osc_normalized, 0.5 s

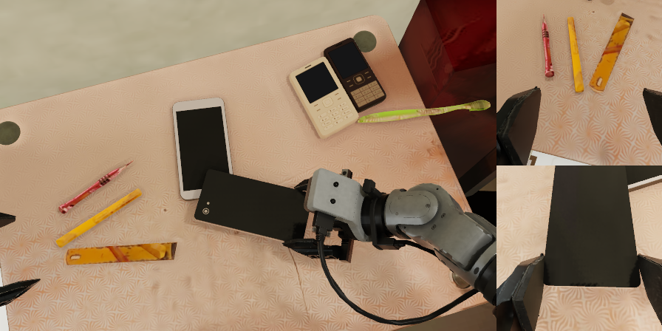R 256 -109 33, 32 72 -62, 90 -42 -3, 71. L 278 229 74, 21 -78 -59, -96 -26 1, 79. Camera 98 -10 735, 32 -7 -94, -22 -98 0

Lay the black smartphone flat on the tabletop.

[-0.111, -0.008, -0.063, -0.025, 0.011, 0.364, 0.25, -0.097, -0.431, -0.012, -0.021, -0.004, -0.157, -1.00]
